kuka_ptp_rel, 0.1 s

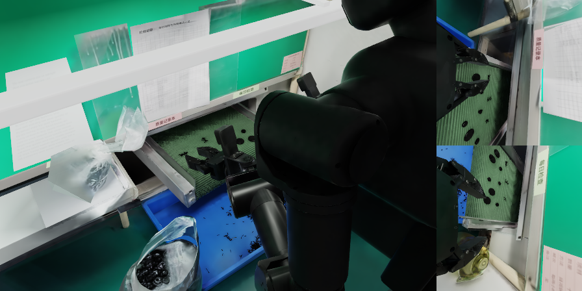R joints 11 -9 -1 -123 -4 51 9, 484 -228 246, 80 13 -59, 16 -99 1, 103. L joints 9 3 -24 -103 7 14 33, 498 115 247, 93 14 -34, 14 -99 0, 43. Camera -180 503 942, 62 -44 -64, -58 -81 0

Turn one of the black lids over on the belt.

L: PTP_REL {A1 -2.25, A2 0.59, A3 -1.54, A4 3.76, A5 1.54, A6 -2.59, A7 1.43}
L: GRIP(42.3)
